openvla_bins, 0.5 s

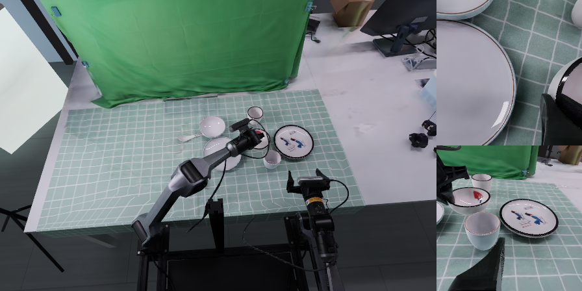R 330 107 948, 0 -66 75, 99 -8 -8, 99. L 129 -14 1102, 6 7 100, 92 -38 -3, 8. Camera 1022, -2 -50 -86

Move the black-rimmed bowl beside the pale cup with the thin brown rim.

128 128 128 128 128 128 255 128 130 131 128 128 128 0
